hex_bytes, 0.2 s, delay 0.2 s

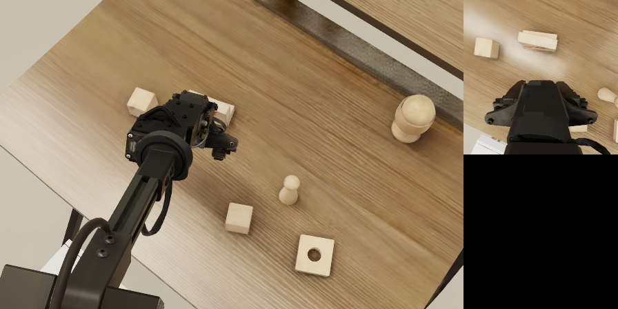R -42 681 308, 3 96 28, 98 3 -21, 42. Camera 749, 0 92 40, 100 0 0

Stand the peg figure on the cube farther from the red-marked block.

7EB96B7947EB7557F92C4
